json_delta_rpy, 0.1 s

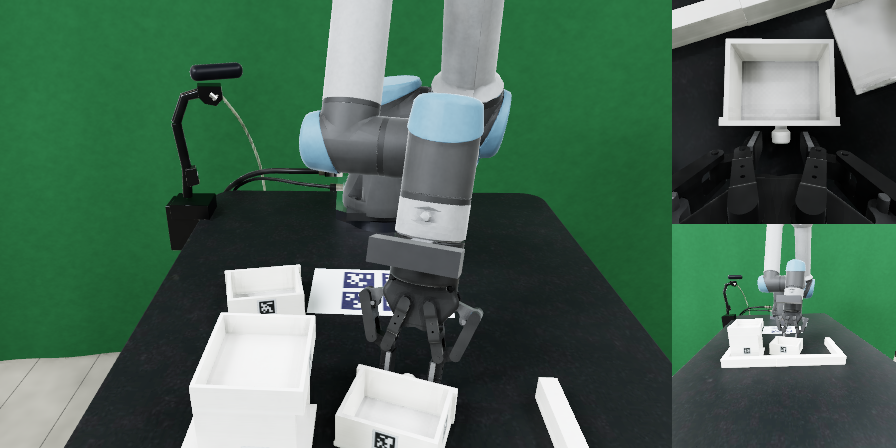R 489 8 31, 29 -11 -95, -35 -94 0, 40. Camera 988 -61 444, -91 -2 -42, -3 100 0

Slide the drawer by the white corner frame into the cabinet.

{"arm": {"position": {"x": -0.3, "y": -0.1, "z": 0.5}, "rotation": {"roll": 0.1, "pitch": 0.1, "yaw": 0.0}, "grip": 0.00}}
